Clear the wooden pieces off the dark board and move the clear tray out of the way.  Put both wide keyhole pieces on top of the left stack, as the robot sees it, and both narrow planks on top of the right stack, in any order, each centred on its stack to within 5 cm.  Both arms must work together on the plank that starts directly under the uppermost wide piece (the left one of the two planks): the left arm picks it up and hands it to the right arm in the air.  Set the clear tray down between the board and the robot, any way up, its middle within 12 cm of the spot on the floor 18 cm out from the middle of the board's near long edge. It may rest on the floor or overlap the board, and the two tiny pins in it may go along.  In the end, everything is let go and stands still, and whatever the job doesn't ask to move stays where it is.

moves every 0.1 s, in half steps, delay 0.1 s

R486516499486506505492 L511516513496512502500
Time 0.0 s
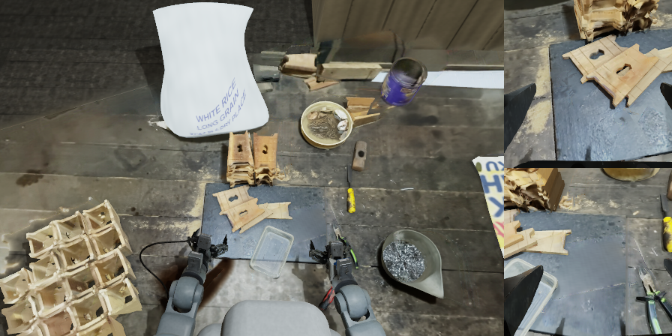C564 R560829334490559580599501512102e588771190 L458826344518555581597500478102e427775197

R472534496473512510492 L522532529494522502500
R460532503471514514485 L527542540492528505500
R462532503471514514489e564512584 L533550542490532505500e434508593
R478520504482508507493e587494570 L518532529494520502500e452502564
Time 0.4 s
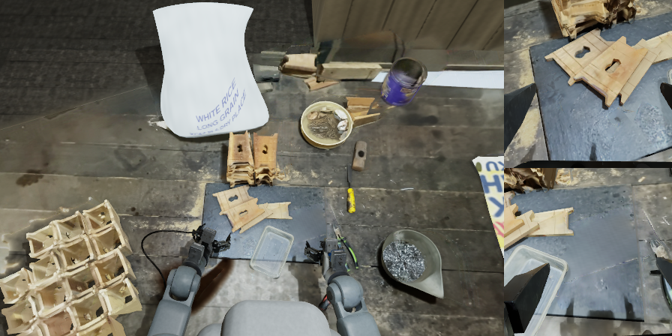C564 R554835333491572568599511502089e584776196 L464832350530559575592501462102e420777206

R482526499478506504490e571496575 L509524519496514502500
R468538496471512510491 L519526515496516502500
R464538503469512510485 L516526523496518504500
R466540500469512510490e519510593 L518528523494518502500
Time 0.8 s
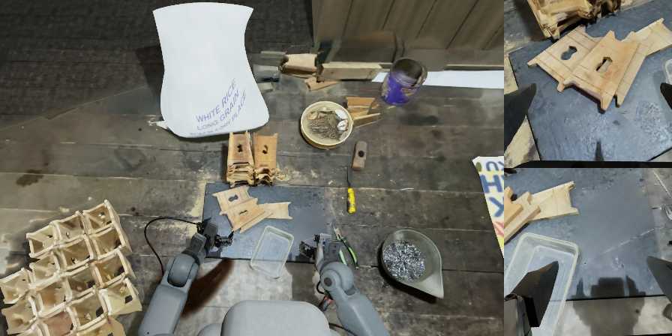C564 R548841332490584554598518491076e596777212 L467837355538562568587501450102e413778218

R470540502469512510485e506510588 L516526525496518502500
R470542500467514510489 L514526523496518502500
R476534504474512508489 L514530521494518504500
R480526503482508507494e498502550 L514528523494516504500
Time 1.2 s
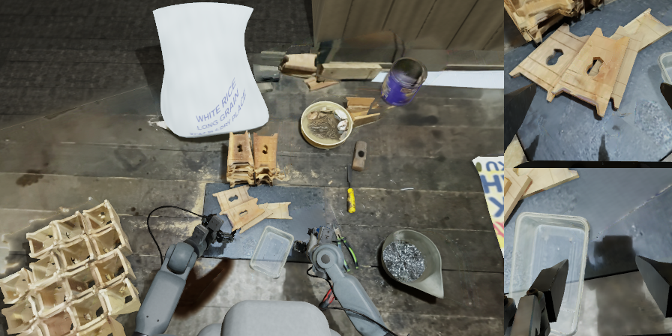C564 R541848331487593534595522477060e596779228 L471842359546565561579500439102e409778229

R486524499482508505492e512494549 L516528525496516502500
R490522501482508503495 L514528523496518502500e486492563
R486522501484508505492 L512530521494518504500e489490565
R482522499484508507495e505494544 L514528523494518504500
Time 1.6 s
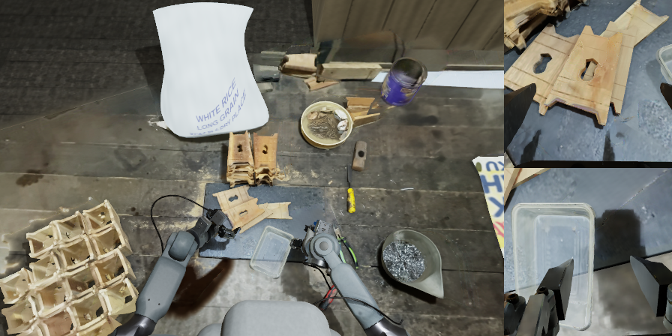C564 R537852331484596523592523468051e595780237 L475847364552567552571500430102e408777241

R486522501482508505492e516486553 L516528523494518502500
R494522502482506503494 L514528525494516502500
R496516500490504501500 L514528523496516502500
R500508500e524482524 L516528523496518502500
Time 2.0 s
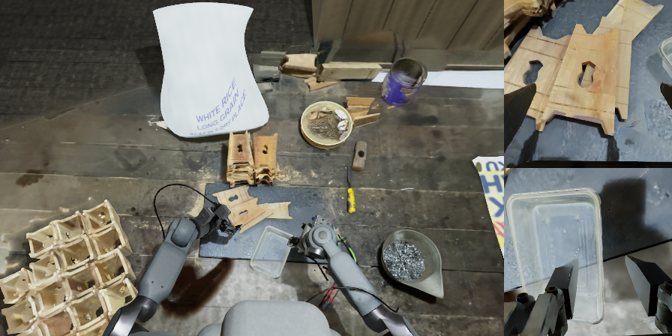C564 R534856331480597513589523461043e595778245 L478852368557570543561498421102e408776253

Re538474527 L511528519494514504500
R506500504 L509522517496512504500
L511518513496510502500
Re527480520 L507516512496508500500
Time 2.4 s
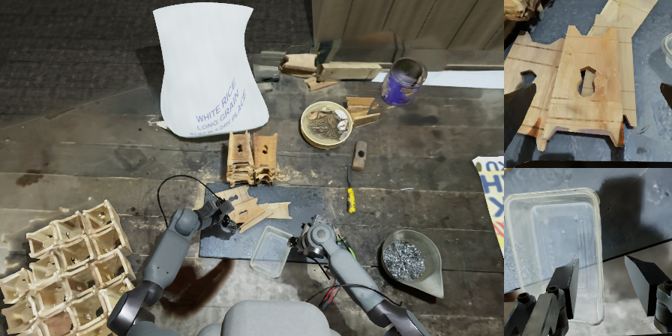C564 R534856331481597513589523461042e599776249 L481856372560572535553497415102e411775263

R502502498e536472526 L507512510498508500500
R508500501 L505514508498506502500
L509512507498506502500
Re525478520 L509510507498508500500
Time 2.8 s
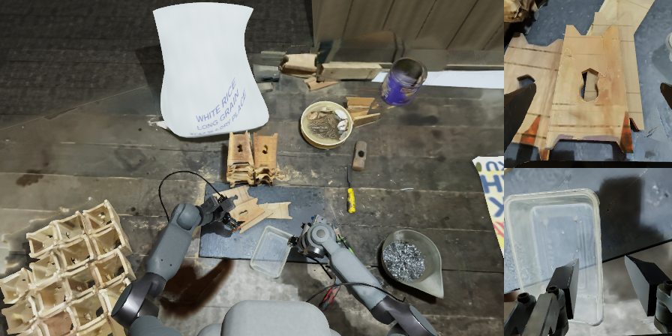C564 R534856331481597512589523461042e602773251 L482859374561573531549496413102e414774269

Re530474524 L504508506498506500500
R504500502 L500506504
L502504500
hold
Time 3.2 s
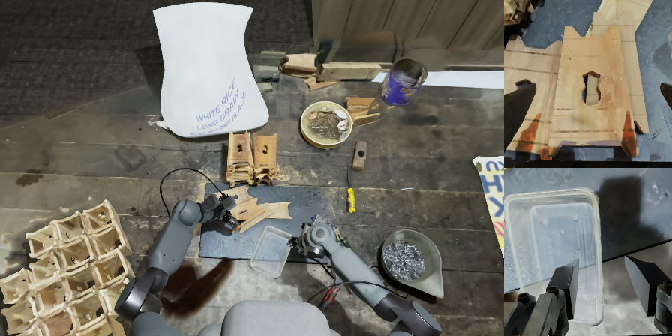C564 R534857331481597512589522461042e604771253 L483860375562573529546496411102e416773272

hold
hold
hold
hold
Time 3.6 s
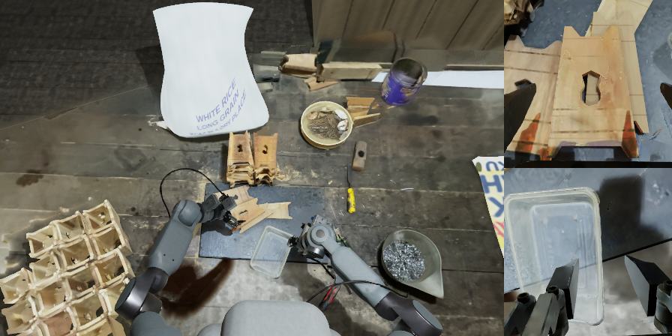C564 R534857331481597512589523461042e605770254 L483860375562573528546496411102e416773272

hold
hold
R489520487
R480542473502500502500
R471562462 L508516505
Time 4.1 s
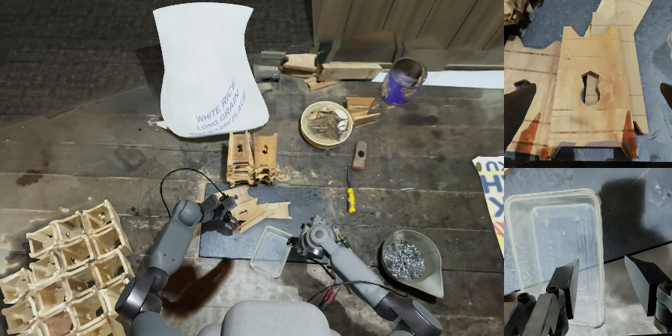C564 R532858331480597514589524461042e604771254 L483860375562573528546495411102e416773272

R473570464 L517534511
R480552475498498498500e486508503 L515532509
R491544485e491502509 L513542513496498500500
R494538502 L517554519
